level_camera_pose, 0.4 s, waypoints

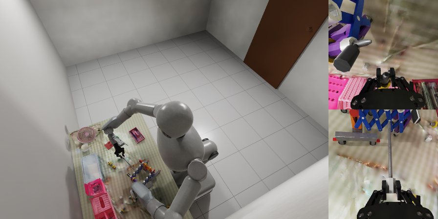R -367 1487 642, 42 66 -62, -67 -22 -70, 18. L -227 1500 319, -21 97 6, 54 17 -82, 17. Camera 1615, 0 79 61, 100 0 0
R408872410542566438433478430018 L443875330479597506554517418017

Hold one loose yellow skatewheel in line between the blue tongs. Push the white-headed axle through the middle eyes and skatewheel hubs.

R407866408547565440443471423000 L441862337479598507536514408000
